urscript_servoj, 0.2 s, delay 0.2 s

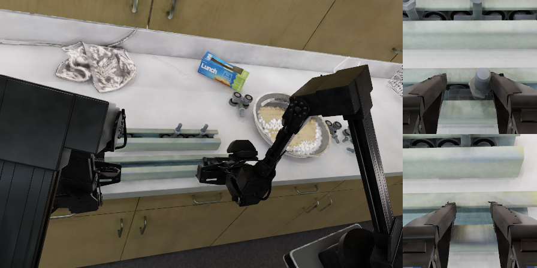R joints 27 50 46 32 -63 4, 388 -211 50, 83 -12 -54, -15 -99 0, 33. L joints -27 45 34 -21 -45 6, 446 126 61, 80 -13 -58, -17 -99 -1, 40. Camera 29 193 710, 51 -46 -73, -37 -88 30
servoj([0.4710, 0.8733, 0.7996, 0.5589, -1.0909, 0.0720]) # right
rq_move(127) # right
servoj([-0.4649, 0.7900, 0.5894, -0.3606, -0.7908, 0.1050]) # left
rq_move(97) # left

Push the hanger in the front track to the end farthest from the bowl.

servoj([0.4654, 0.8878, 0.8097, 0.5555, -1.0683, 0.0813]) # right
rq_move(123) # right
servoj([-0.2629, 0.7688, 0.6480, -0.1413, -0.8214, 0.0471]) # left
rq_move(99) # left
